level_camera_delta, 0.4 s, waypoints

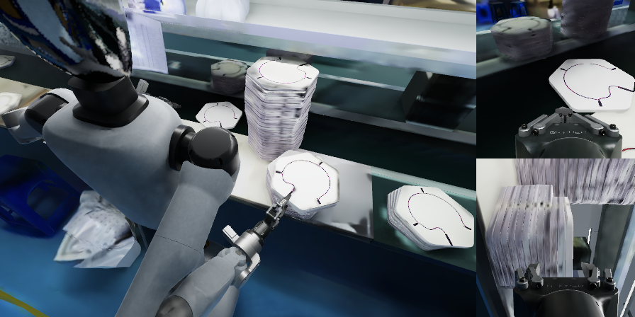R 169 700 413, 67 1 74, 1 -100 0, 69. L -319 737 1024, 65 56 51, 62 0 -79, 0. Camera 833, 0 75 66, 100 0 0

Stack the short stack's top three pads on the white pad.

R510498512501500499448 L500500500
